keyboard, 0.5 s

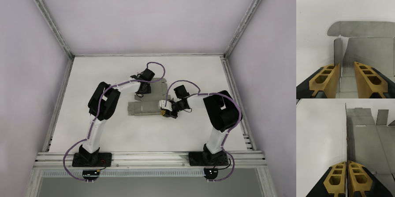R 85 935 422, -70 72 -3, -4 1 100, 1. L -35 930 589, 2 90 43, 100 -4 3, 32. Camera 955, 0 87 49, 100 0 0

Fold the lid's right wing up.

R> x1 L> x10
